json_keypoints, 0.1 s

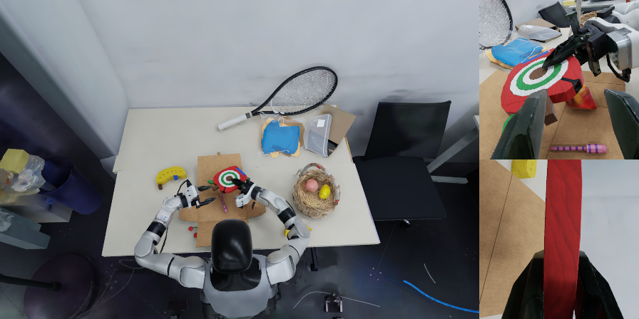R 380 0 136, 57 81 -15, 20 4 98, 14. L 314 84 177, 34 -93 -16, -94 -33 -11, 44. Camera -118 -13 1174, 50 -2 -86, -5 -100 -1
{"right": {"points": [311.6, -97.2, 154.7, 376.6, -1.1, 119.6, 383.5, 0.3, 152.9]}, "left": {"points": [273.1, 195.5, 197.0, 284.1, 74.0, 173.9, 343.7, 94.7, 181.0]}}

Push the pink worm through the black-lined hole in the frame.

{"right": {"points": [316.1, -94.0, 152.0, 394.0, -5.0, 129.4, 394.5, -2.7, 149.3]}, "left": {"points": [258.8, 176.2, 176.3, 288.2, 58.2, 150.8, 344.4, 88.8, 154.8]}}
